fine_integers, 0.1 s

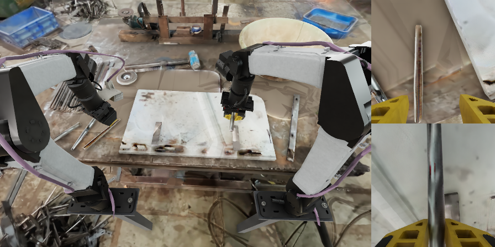R 277 -131 76, -1 0 -100, -19 -98 1, 14. L 257 327 83, 2 -2 -100, -50 -87 1, 46. Camera -124 8 607, 57 4 -82, 3 -100 -3
27654,-13122,7641,31216,-2985,-216,1378,25721,32719,8284,30197,-8044,323,4611

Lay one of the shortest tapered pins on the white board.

27704,-11481,7617,31424,-1506,42,0,25952,33972,8583,30100,-8864,125,4624
